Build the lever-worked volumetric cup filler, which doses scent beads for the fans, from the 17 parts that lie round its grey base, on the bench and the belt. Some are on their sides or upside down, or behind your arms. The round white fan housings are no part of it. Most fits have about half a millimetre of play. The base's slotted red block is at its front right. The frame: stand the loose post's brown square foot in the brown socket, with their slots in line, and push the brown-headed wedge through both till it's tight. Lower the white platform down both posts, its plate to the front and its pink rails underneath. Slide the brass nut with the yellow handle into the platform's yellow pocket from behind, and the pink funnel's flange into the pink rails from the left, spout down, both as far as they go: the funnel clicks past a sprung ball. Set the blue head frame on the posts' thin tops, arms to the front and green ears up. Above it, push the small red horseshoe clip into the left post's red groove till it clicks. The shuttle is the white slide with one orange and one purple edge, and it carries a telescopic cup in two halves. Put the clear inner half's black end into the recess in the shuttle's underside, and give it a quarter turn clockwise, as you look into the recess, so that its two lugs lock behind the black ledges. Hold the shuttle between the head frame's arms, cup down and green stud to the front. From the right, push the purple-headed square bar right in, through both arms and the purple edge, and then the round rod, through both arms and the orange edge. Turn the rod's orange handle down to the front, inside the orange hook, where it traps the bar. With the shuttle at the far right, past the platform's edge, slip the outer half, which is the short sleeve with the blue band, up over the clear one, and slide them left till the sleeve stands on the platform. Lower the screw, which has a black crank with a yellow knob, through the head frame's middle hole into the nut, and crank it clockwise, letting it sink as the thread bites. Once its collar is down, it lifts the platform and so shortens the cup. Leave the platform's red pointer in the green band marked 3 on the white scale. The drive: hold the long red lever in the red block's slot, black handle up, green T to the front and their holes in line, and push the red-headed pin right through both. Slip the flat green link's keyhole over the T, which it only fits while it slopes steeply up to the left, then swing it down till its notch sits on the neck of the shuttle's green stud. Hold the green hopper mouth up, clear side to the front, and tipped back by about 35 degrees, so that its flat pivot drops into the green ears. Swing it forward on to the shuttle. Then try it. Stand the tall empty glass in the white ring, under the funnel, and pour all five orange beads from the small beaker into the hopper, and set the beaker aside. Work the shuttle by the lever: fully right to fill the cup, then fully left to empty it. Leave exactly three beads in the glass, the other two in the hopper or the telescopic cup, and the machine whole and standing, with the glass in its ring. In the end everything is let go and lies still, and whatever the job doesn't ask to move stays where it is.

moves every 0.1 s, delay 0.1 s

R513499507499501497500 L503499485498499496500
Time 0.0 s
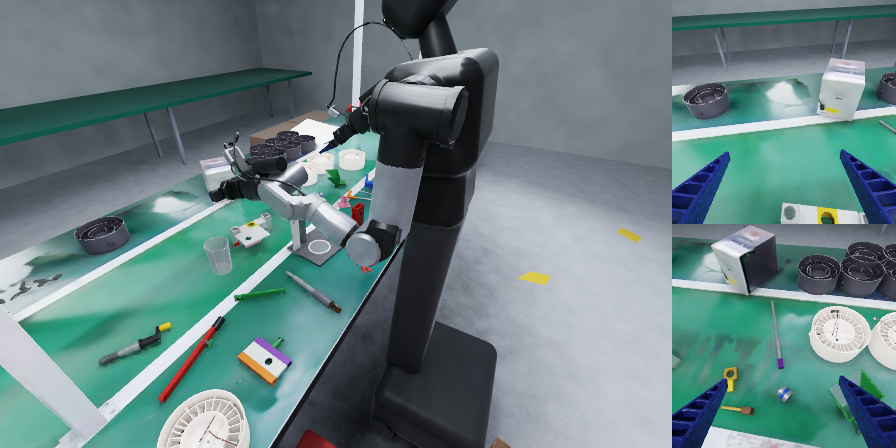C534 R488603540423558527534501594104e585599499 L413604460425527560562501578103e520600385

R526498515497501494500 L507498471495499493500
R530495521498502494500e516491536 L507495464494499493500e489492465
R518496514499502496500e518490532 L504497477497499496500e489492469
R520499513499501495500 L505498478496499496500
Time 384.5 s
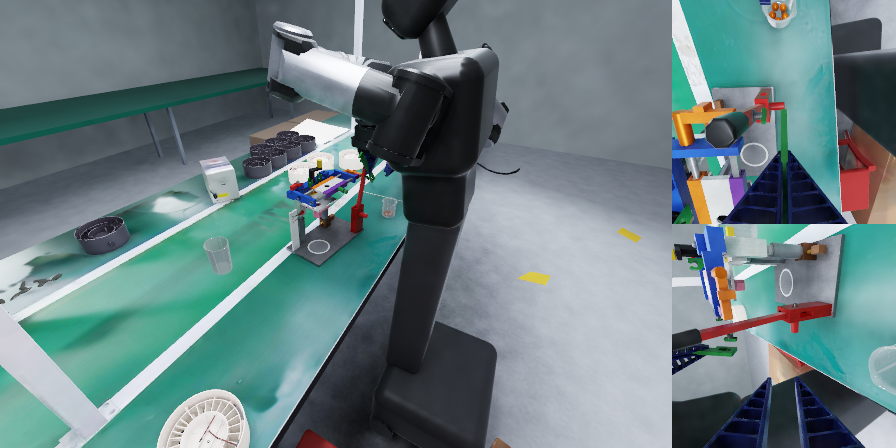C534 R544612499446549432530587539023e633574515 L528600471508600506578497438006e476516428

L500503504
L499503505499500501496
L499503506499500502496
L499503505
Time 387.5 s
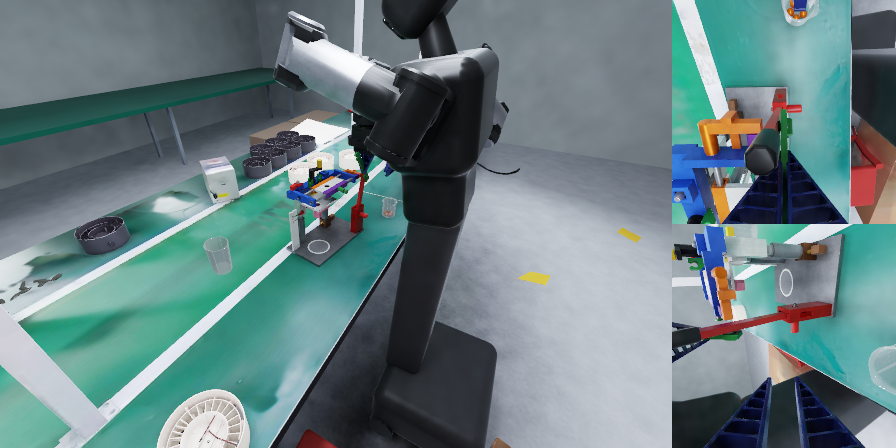C534 R544612499446549432530587539023e633574515 L524602477503600504579500439006e480512432

hold
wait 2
L498502498505499495495
L497503496511499490495
L497502496508499493496
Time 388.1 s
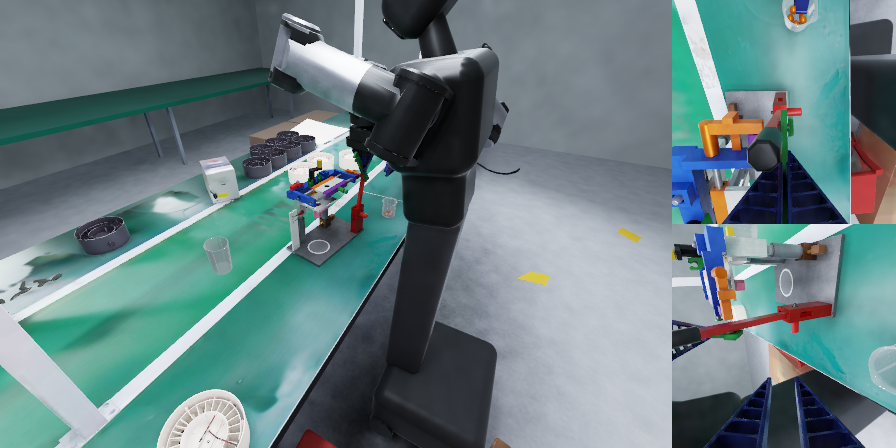C534 R544612499446549432530587539023e633574515 L523603477511599512579498439006e476514426

L497502496508499493496
L498503496513500490495
L497503495515500489495
L497503495514499489495
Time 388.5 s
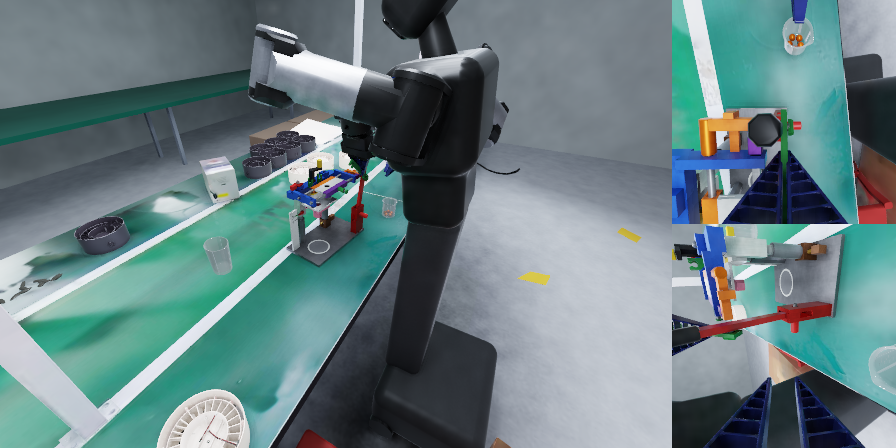C534 R544612499446549432530587539023e633574515 L522603476522594526579498439006e468518412

L498504496514499489495
L498504496515499489496
L498504496515499488496
L498504496514499488496
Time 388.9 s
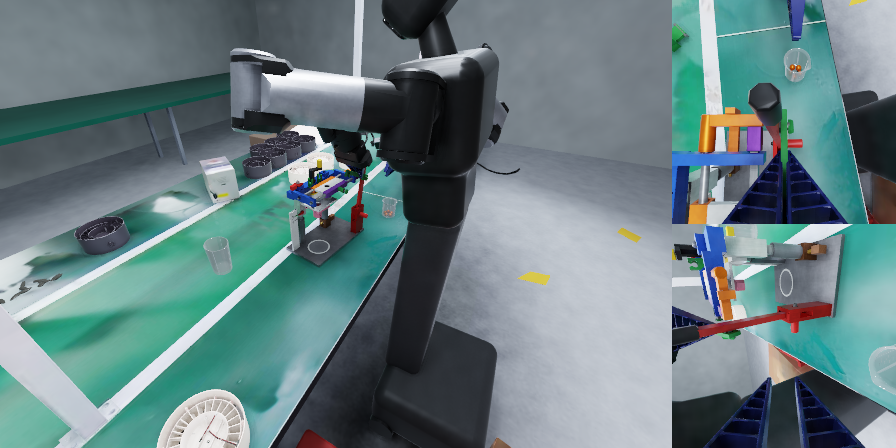C534 R544612499446549432530587539023e633574515 L521605475538579548579499439006e464527390

L499504497514499489496
L499504497514499488496
L499503498507499492496
L498502500501498498496
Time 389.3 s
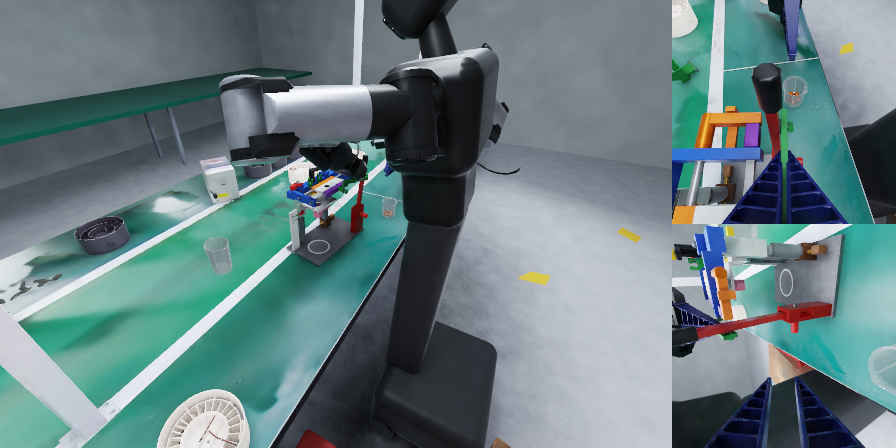C534 R544612499446549432530587539023e633574515 L521606474548564560579498439006e465533376

hold
hold
hold
hold
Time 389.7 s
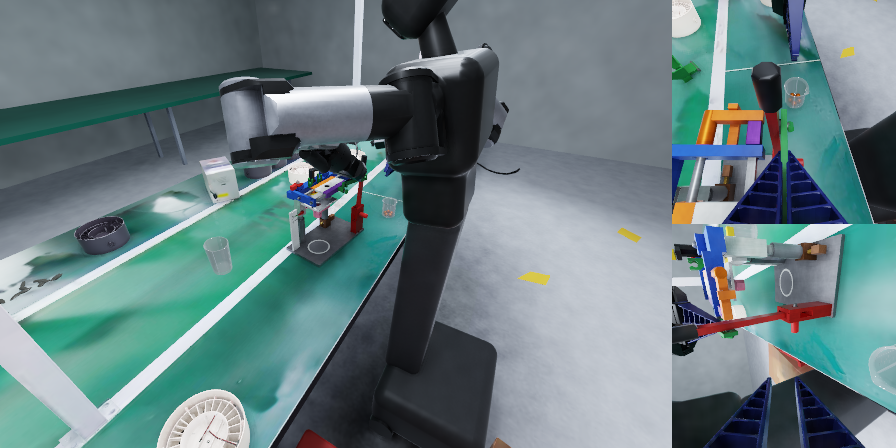C534 R544612499446549432530587539023e633574515 L521606474548564561580498439006e465534375

L500501500502499498495
L500502500504498496495
L500503499505498495496
L499502500506499495495
L499502500506499495495
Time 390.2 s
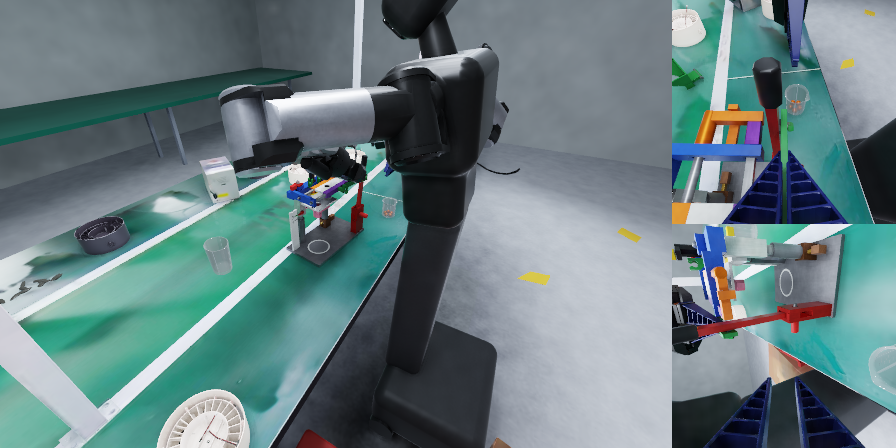C534 R544612499446549432530587539023e633574515 L521606474550557565580498440006e466537372

L498502500505499496496
L499502500505499496496
L499502500506499495496
L499502500503499497495
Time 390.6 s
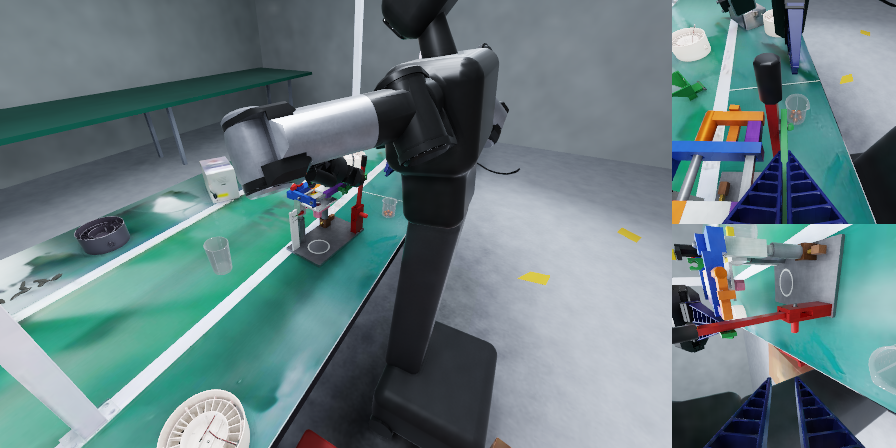C534 R544612499446549432530587539023e633574515 L521607474553548570580499440006e468543367

hold
L500500500
hold
hold
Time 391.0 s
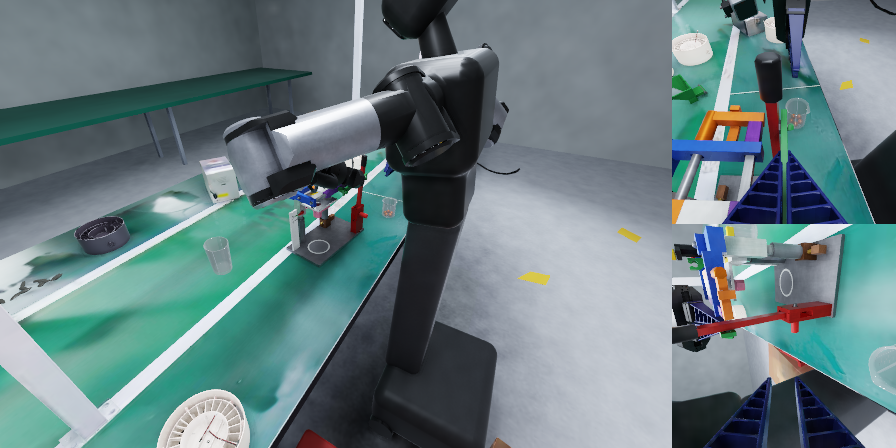C534 R544612499446549432530587539023e633574515 L521607474554546571581498441006e469546365

hold
L500500500500500500514
L500500500500500500508
hold
hold
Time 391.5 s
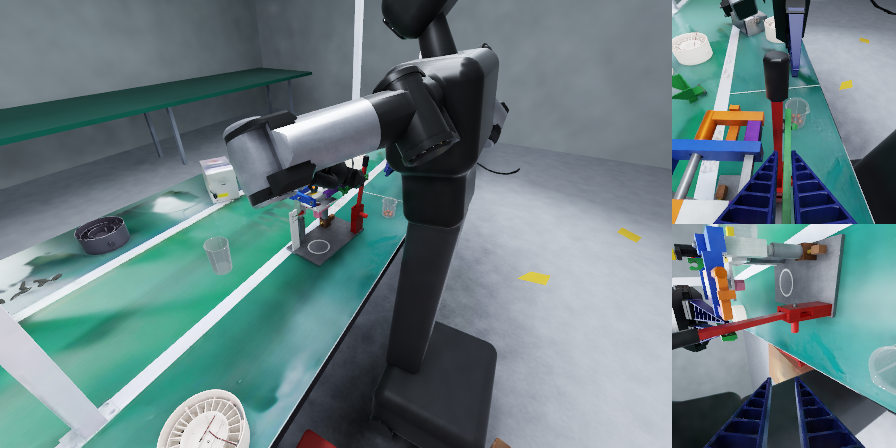C534 R544612499446549432530587539023e633574515 L521607474554546571581498441014e469546365

hold
hold
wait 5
R492504512505505496500 L494495493
R485509525510510493500 L489491486
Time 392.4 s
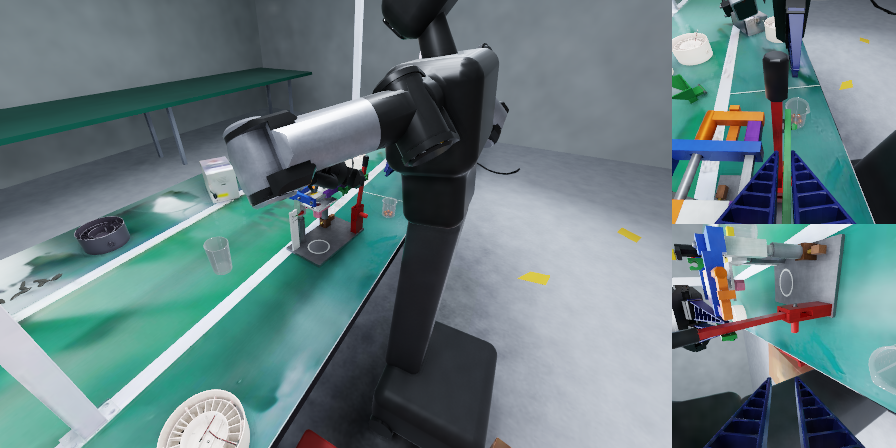C534 R543614501445553435534585540023e633573516 L520606473553546571580498441013e470545363

R482508529512511493500 L489490483
R482508528512511493500 L490489483
R481508527512510493500 L489489483
R482509527511510493500 L489490483
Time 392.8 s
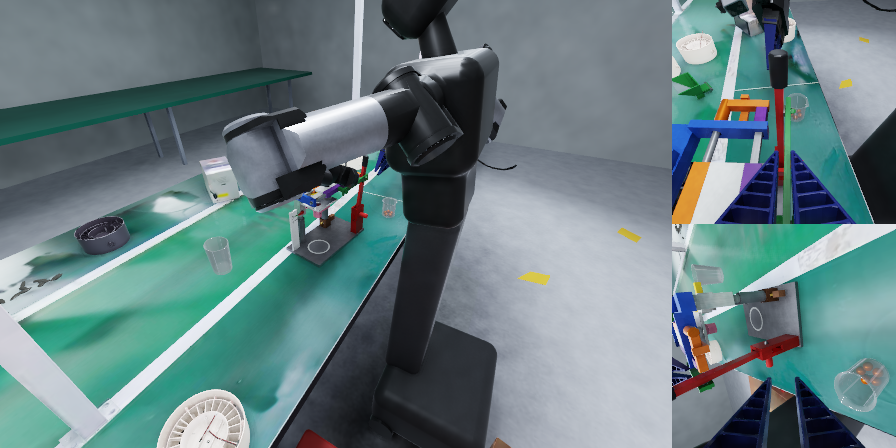C534 R537618512443568453550574546023e632572520 L515602467553546571581498441013e473542357

R482508526511510493500 L494494490
R482508526512511493500 L499498497
R481507526512511493500 L502500499
R481508525511510493500 L502500499
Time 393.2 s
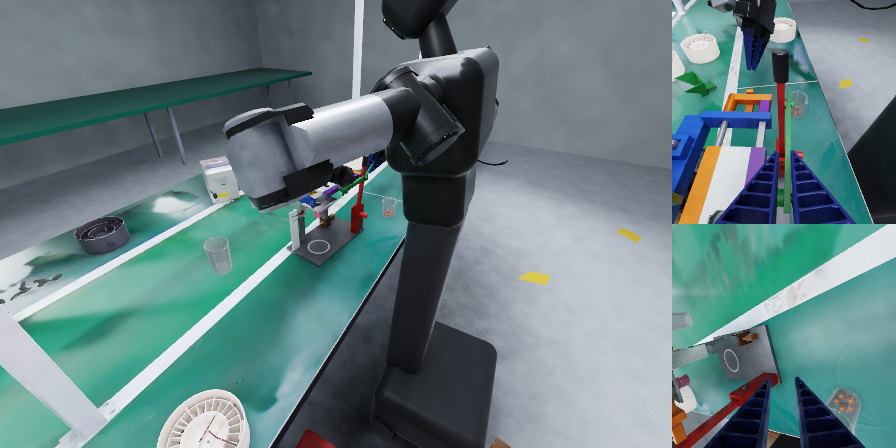C534 R529623526447582479568556546023e625571527 L513600464553546571581498441013e475540353

R481508526511510493500e474508514 L502500499
R482508526511510493500e470509513 L502500499
R480508525511510493500
R481509526511511492500
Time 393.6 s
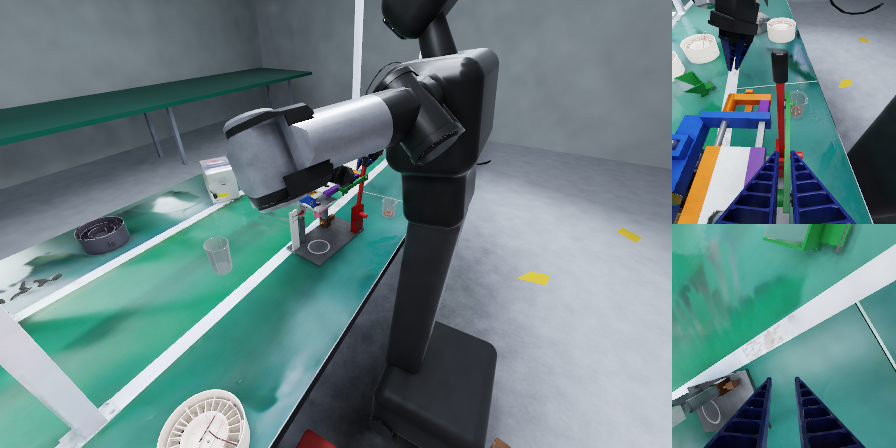C534 R523626537454589500580542543023e616573533 L513600464553546571581498441013e475540353

R481509525511511492500
R481509525511511493500
R481509525511511493500
R482510526510511492500
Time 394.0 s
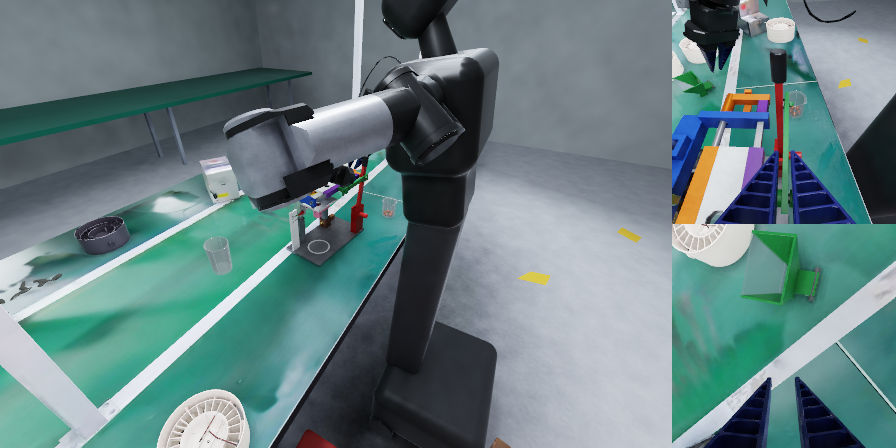C534 R515630551469592525592523532023e599576537 L513600463553546571581498441013e475540353

R482510525510510492500
R483509524510510493500
R489506513506506496500
R492506510504504496500e481493504
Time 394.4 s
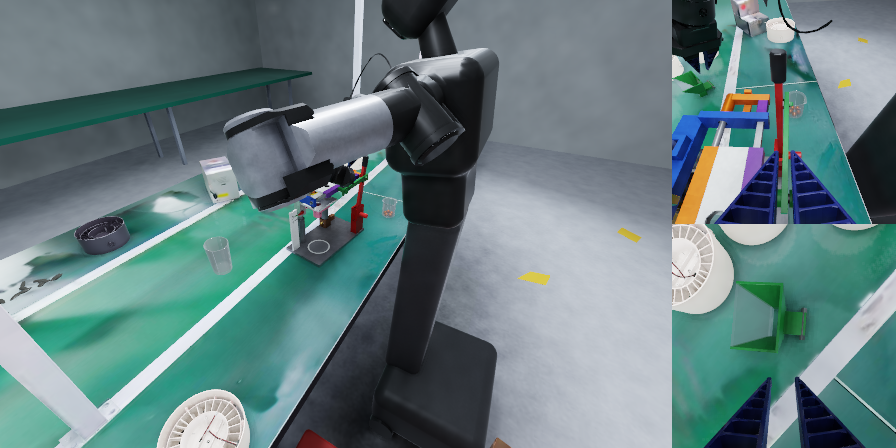C534 R509634560481590540597511522023e585577538 L513600463553546571581498441013e475540353

R492507513504505496500e480492505
R492505514505504497500
R494504509503503498500
R495504505502502498500
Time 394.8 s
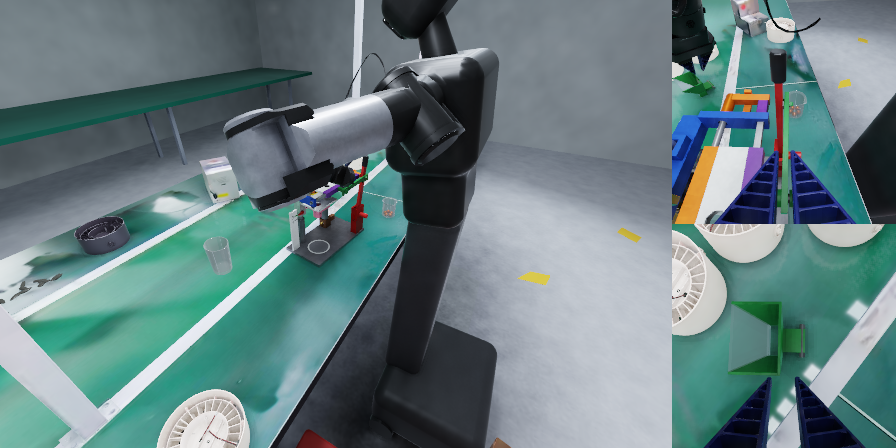C534 R507636565488588546599505516023e578575538 L513600463553546571581498441013e475540353

R495504506502502499500
R496505504501502499500
R497504504e494494503
R496503503501501500500e494493504
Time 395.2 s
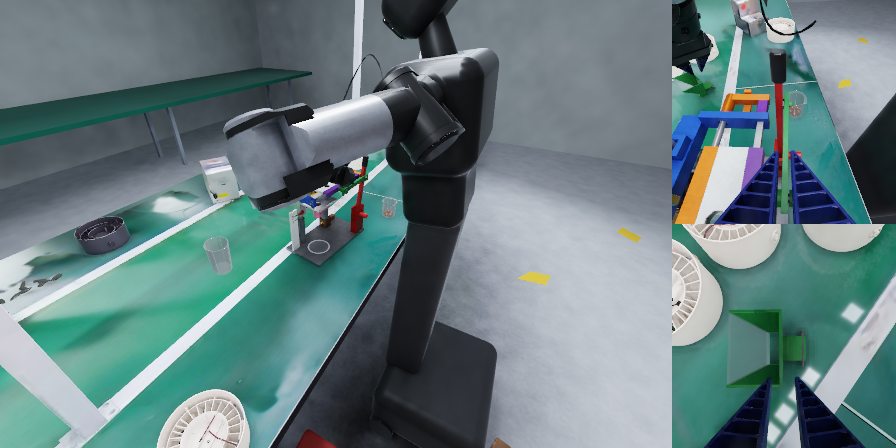C534 R505638567491587548599503513023e575575538 L513600463553546571581498441013e475540353

R498502506502501499500
R497502504502501499500
R497502502
R498501500
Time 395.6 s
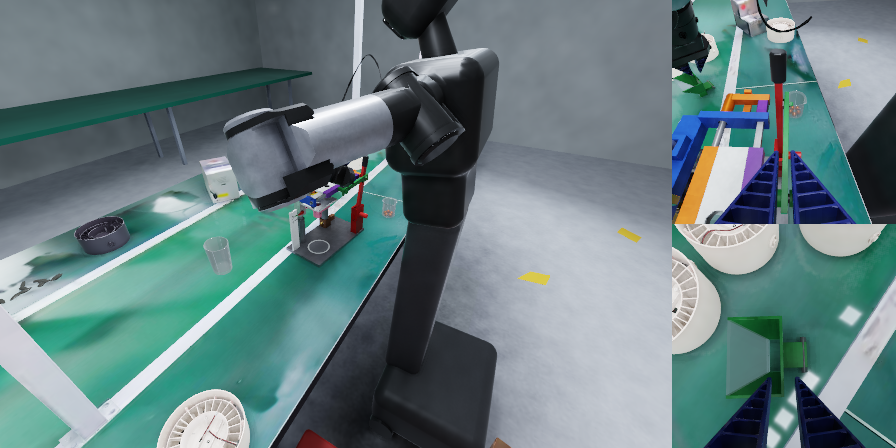C534 R505639569493586550599501512023e573574539 L513600463553546571581498441013e475540353

hold
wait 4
R498508504
R498514508
R501515508
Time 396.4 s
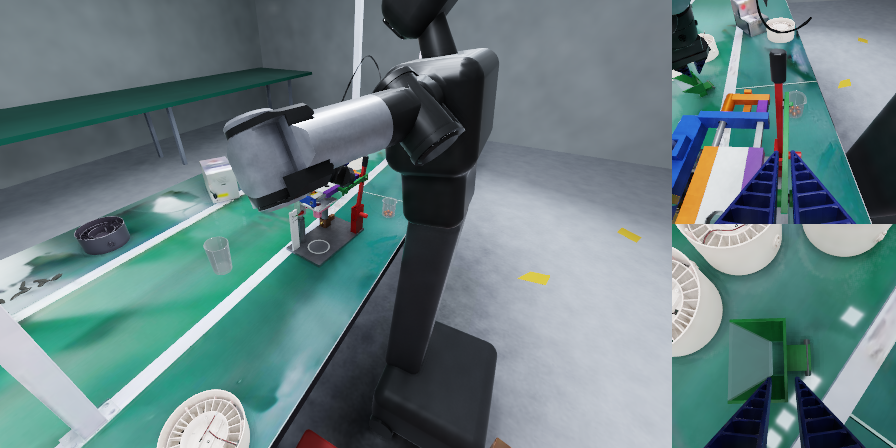C534 R504641571492586550599502512023e573574538 L513600463553546571581498441013e475540353

R501508505
R501507503
R500509503
R500509503
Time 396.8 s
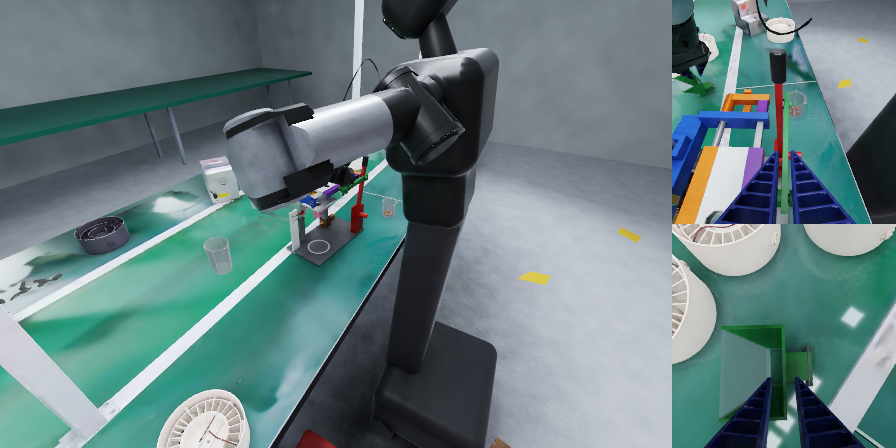C534 R504645573492586550599502512023e572574538 L513600463553546571581498441013e475540353

R500507503
R500505503
R500504502
R500505502
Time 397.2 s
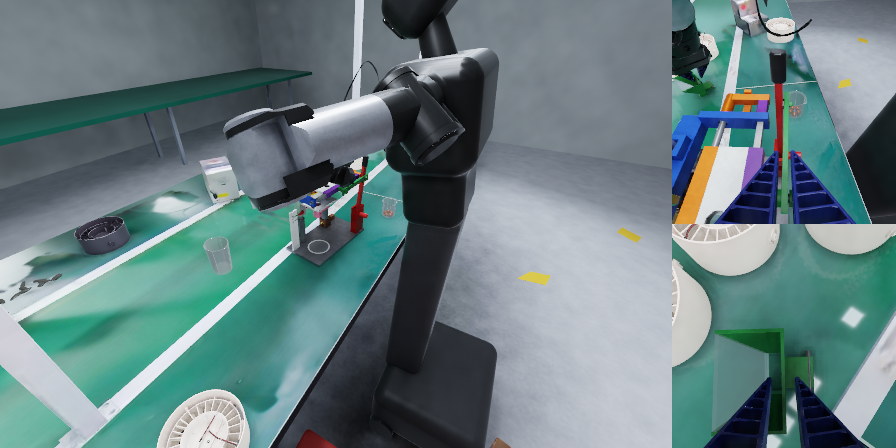C534 R504647575493586550599502512023e572575537 L513600463553546571581498441013e475540353

R499506502
R500504501
R500501500500499500476
R500500499500499500476
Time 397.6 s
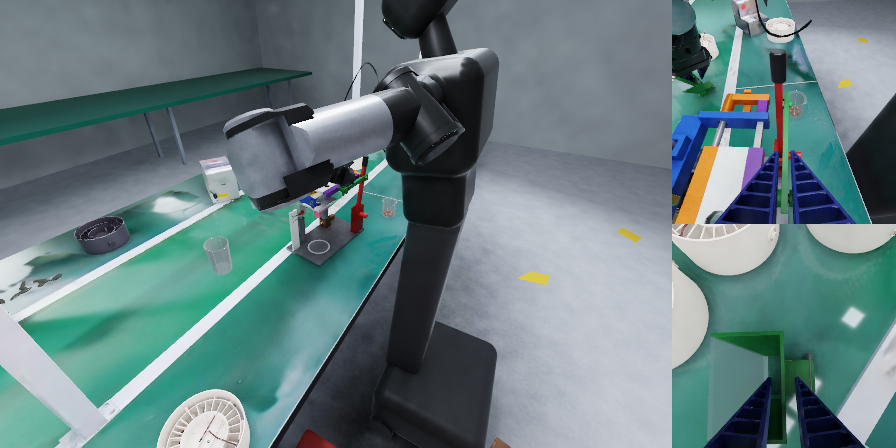C534 R504649575493586550599502512017e571575537 L513600463553546571581498441013e475540353

R501501500500500500490
hold
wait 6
R500486497500499500498 L497481511505496498500
R500471494499497500498 L493461521509492497500
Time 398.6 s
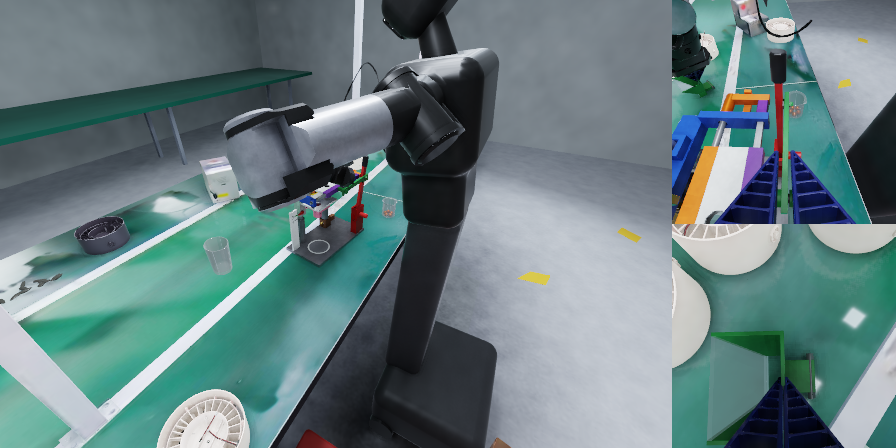C534 R504648575493586550599501512003e572575537 L513599464553544572581498442013e475540352

R495459491498494501498 L490454523511491497500
R493455489498493501498 L489454521512491497500
R491452485498490502498 L484456517512490497500
R492449481497488503498 L481456514512490497500
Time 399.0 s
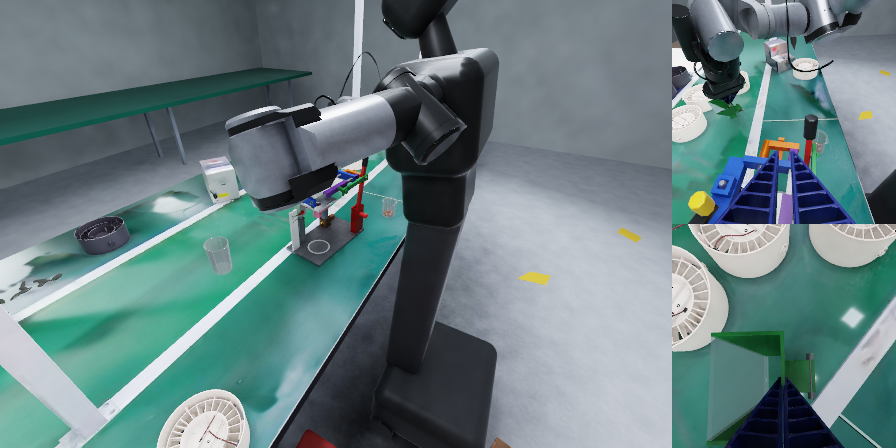C534 R504633571489588546598501520003e574570542 L508580473544529585588502453013e477539350

R492448477497486503498 L477459506512490499500
R491447475497485503498 L475462500512491500500
R491456477497486502498 L478476493509493501500
R492464481497488502498e501472514 L481486489506495503500
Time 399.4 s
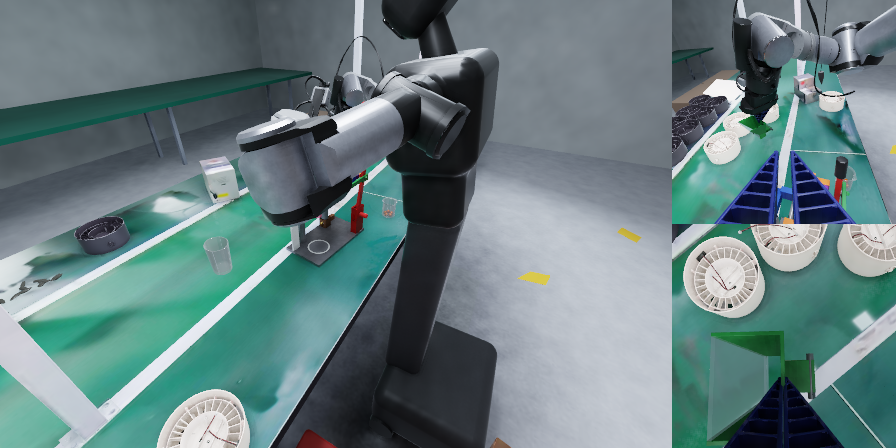C534 R502614561479590538592505539003e576563546 L499564475533513594594508466013e482541344

R494468480497488502498e503469514 L483490487505495503500e516502485
R496479491500493502498 L489494493503497501500
R495481487498492501498 L492503488501499502500
R496474481497489501498e500477507 L489506480501499505500
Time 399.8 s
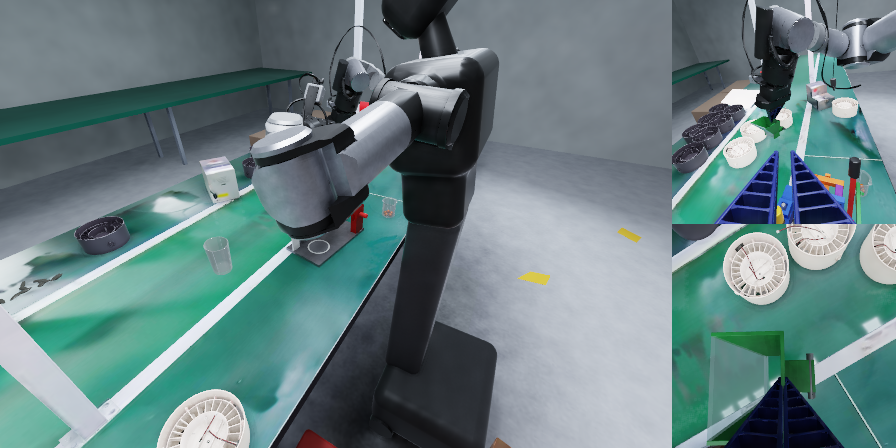C534 R500603554473591530585508552003e577554550 L494560471528508596595513471013e488542338

R493469481497488503498e501472509 L487508479501499504500
R494472480497487502498 L491514477499501504500
R494473477497486502498 L494520473496502505500
R494474480497488502498 L495520476496502504500
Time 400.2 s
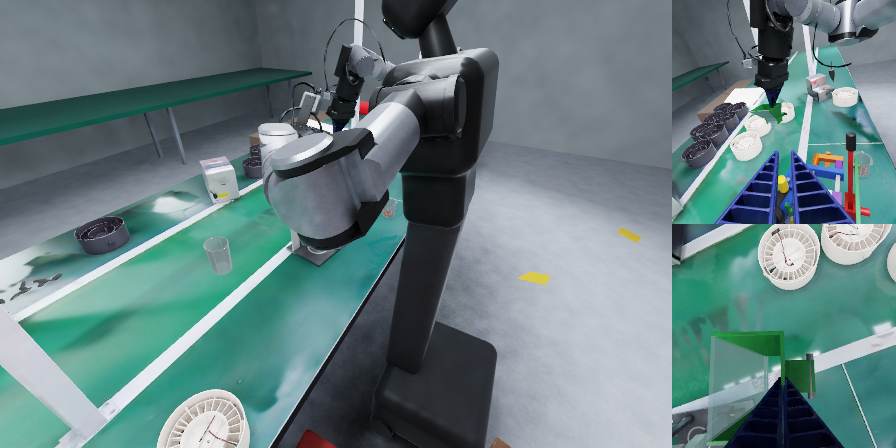C534 R498593545466592519574513565003e577546553 L491565461529511595593520469013e495542333

R495476480497489502498e500475504 L498521476495504503500
R495477479497488502498e501472505 L500524474493505502500
R496478482498488501498 L499524476493504502500
R495480479497488501498 L500523476492505501500
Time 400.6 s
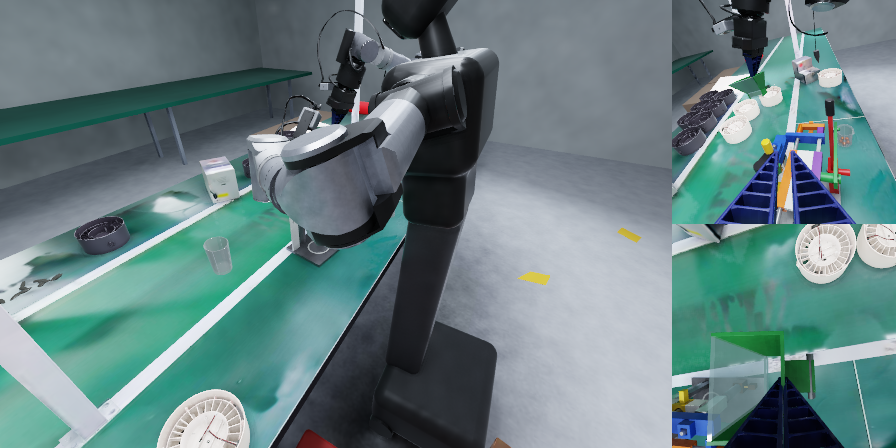C534 R496583535462592507560519578003e576538554 L491575449536521591590520460013e498538331

R494479477496487502498 L501524474490506500500e496481501
R495481478496488502498e497483501 L499522476491505500500e495482502
R495481478497488502498e497481501 L498522476490505498500
R495481478497486502498 L498523473488506497500
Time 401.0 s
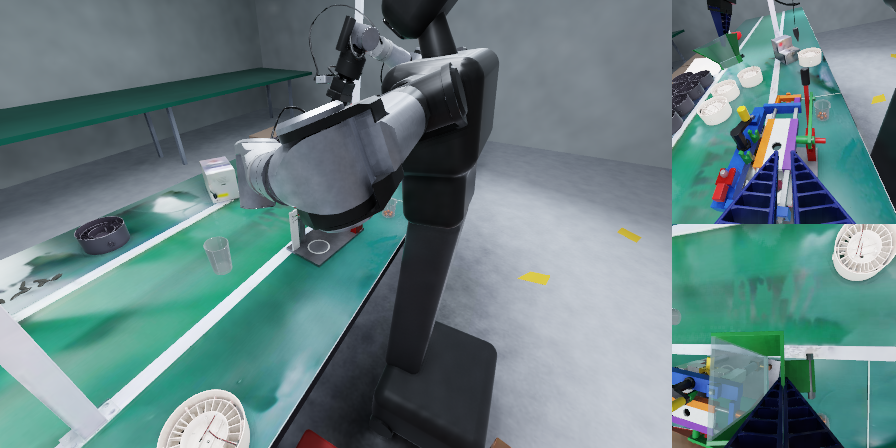C534 R495576527460592496546524585003e574534554 L492583440543531585586514451013e497532331

R495485480497488501498 L497519478490505499500
R495486480496489501498 L495519479490504498500
R495484475495486502498e491491498 L494521475489505497500
R495486479497489502498e494488499 L493517479491504498500
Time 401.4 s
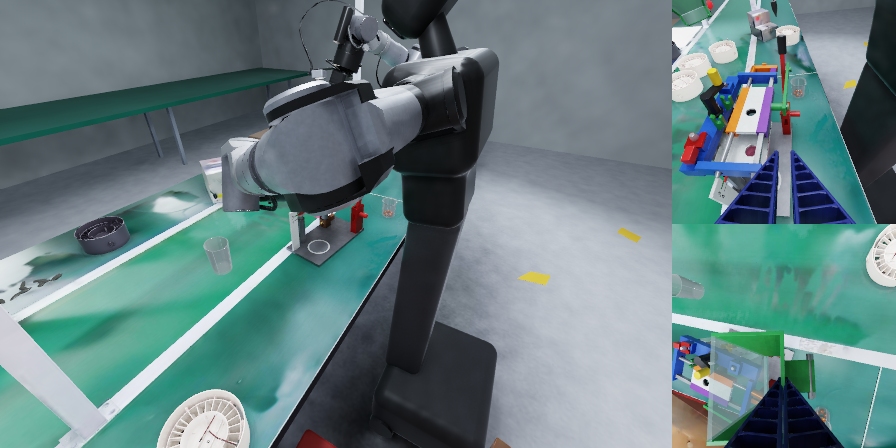C534 R493570518461590483529530591003e570532553 L492591430551542575582502443013e494529333

R495488479497488502498 L496508491496502499500
R495487471495483502498 L498502499
R494486467494481502498
R494487468495482502498
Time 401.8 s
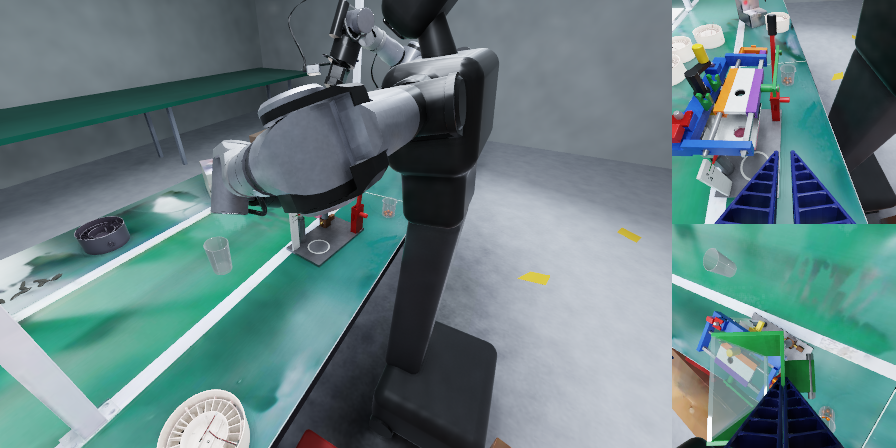C534 R491565505465588467504537593003e564530551 L490594426554545571580498440013e492530334

R494490468495482502498e482495492
R495492467494481502498e482495492
R495496469494482501498
R495498468494482501498
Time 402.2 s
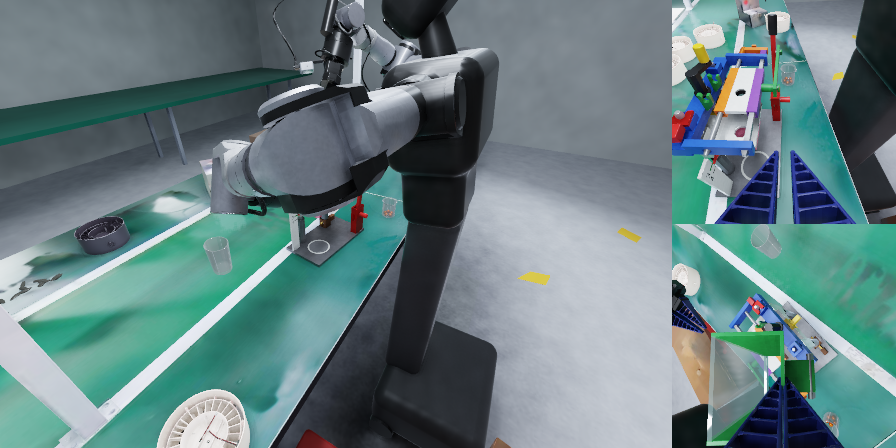C534 R489562494473584453481543588003e557530548 L490595426554545571580498440013e492530334

R495501468495482501498
R495503467495482501498
R495509468494482501498e480504486
R496513469494482502498e481505485
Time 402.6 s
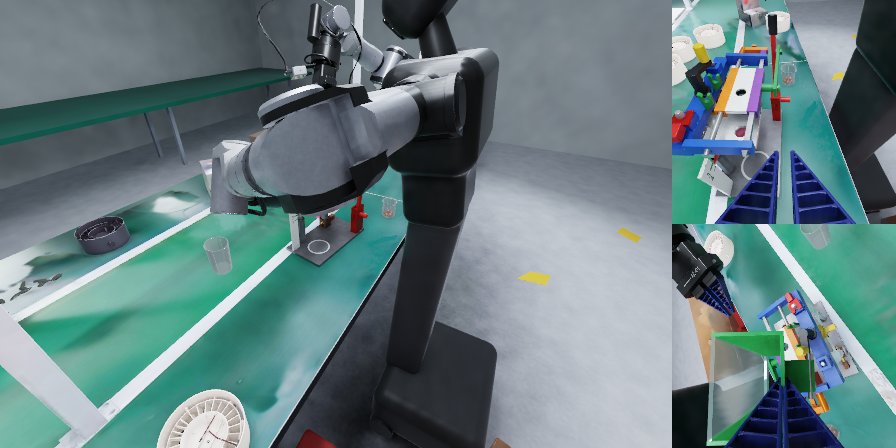C534 R487564480486579441458549576003e547533542 L490595426554545571580498440013e492530334

R496519472496484501498
R497521473496486501498
R498515484497492500498
R499514489498494500498
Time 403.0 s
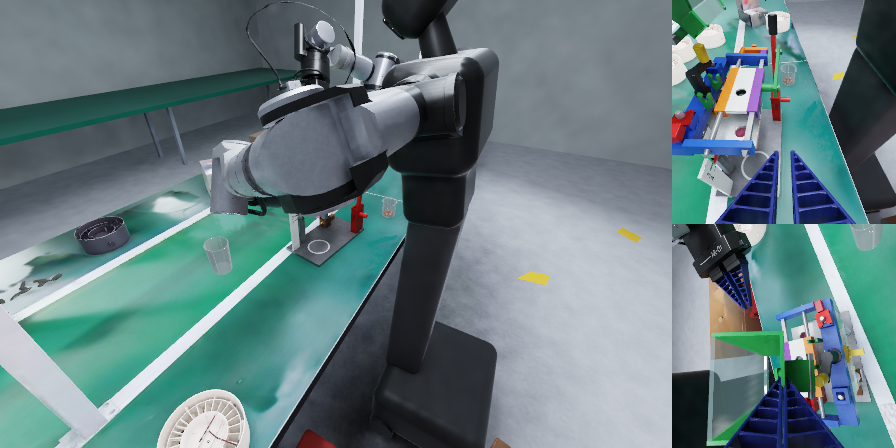C534 R485572469499575433441553561003e540537536 L490595426554545571580498440013e492530334

R498515490498493501498e494503494
R499516489498494500498e495502495
R499510493499497500498
R501514496500497499498
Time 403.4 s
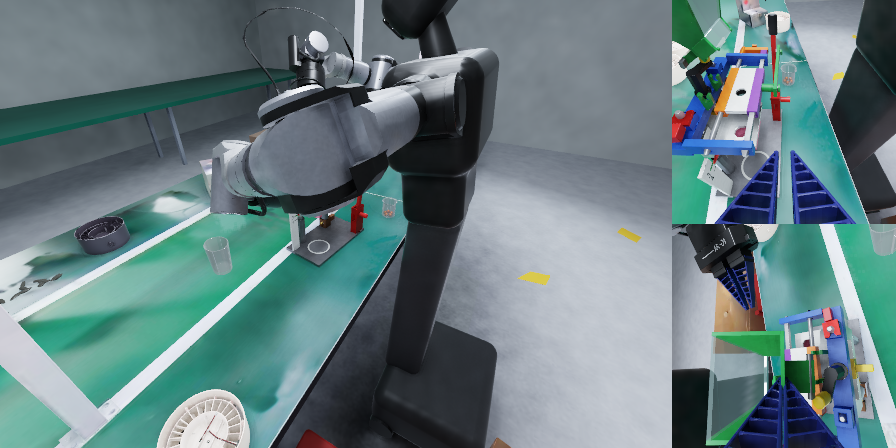C534 R485578466503573432436554555003e538539534 L490595426554545571580498440013e492530334

R500509496
R500508496
R500505497500498500498
R501505497
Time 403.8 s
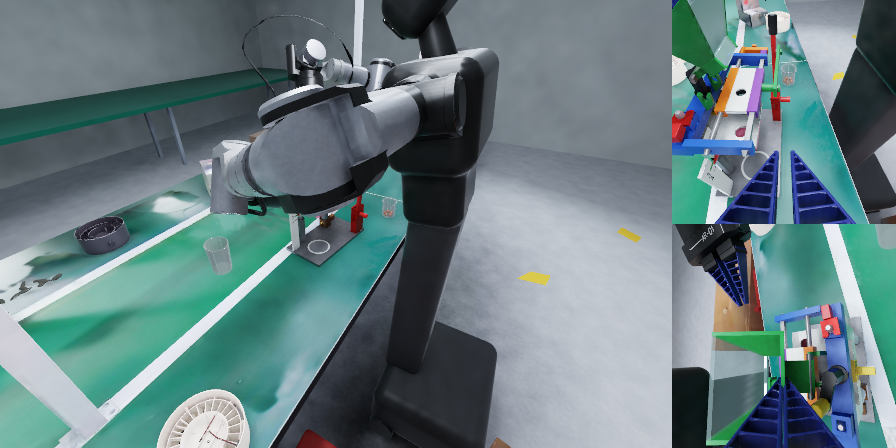C534 R484581465504573431436555554003e537541533 L490595426554545571580498440013e492530334

R500505497500498501498
R500505497
R501504496e500496500
R501502497e500495501
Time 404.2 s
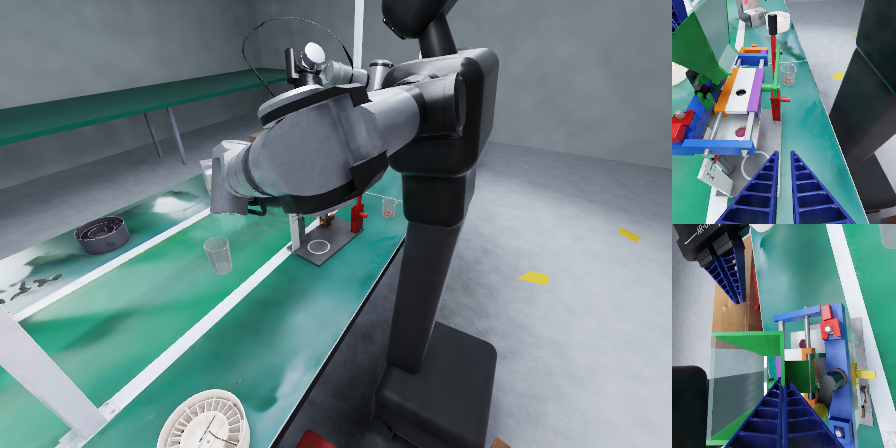C534 R484584464505572431435555552003e537542532 L490595426554545571580498440013e492530334

hold
R500498499
R500498499
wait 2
R500501500499499500498
R500504500
